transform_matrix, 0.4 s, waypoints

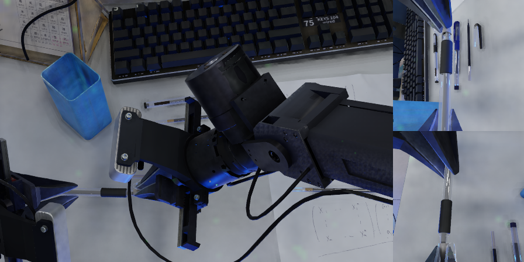R 289 96 104, 2 74 -67, 100 -3 0, 7. L 289 190 97, 56 -68 -47, -63 2 -78, 10. Camera -5 0 715, 52 5 -85, 1 -100 -6
right matrix: 0.015 1.000 0.021 0.289 0.672 -0.026 0.741 0.096 0.741 0.003 -0.672 0.104; gripper: 0.007
left matrix: -0.539 -0.630 0.558 0.289 -0.730 0.020 -0.683 0.190 0.419 -0.776 -0.471 0.097; gripper: 0.010

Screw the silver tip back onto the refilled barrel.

right matrix: -0.025 0.998 0.055 0.288 0.676 -0.024 0.737 0.100 0.737 0.055 -0.674 0.103; gripper: 0.000
left matrix: -0.515 -0.676 0.528 0.289 -0.729 0.021 -0.684 0.189 0.451 -0.737 -0.504 0.097; gripper: 0.000
